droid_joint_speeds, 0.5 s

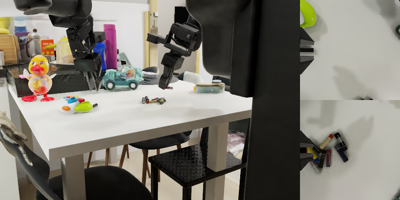R joints -50 -33 74 -119 -120 43 -79, 314 6 74, 31 20 -93, 53 -85 -1, 10. L joints -50 70 -58 -120 68 66 -5, 398 253 79, 25 -28 -93, -75 -66 0, 19. Camera -587 600 272, 84 -50 -23, -51 -86 0

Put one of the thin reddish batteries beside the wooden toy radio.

[-0.28, -0.48, -0.21, 0.15, 0.55, 0.83, 1.32, 1.00, 0.00, 0.00, 0.00, 0.00, 0.00, 0.00, 0.00, 0.82]
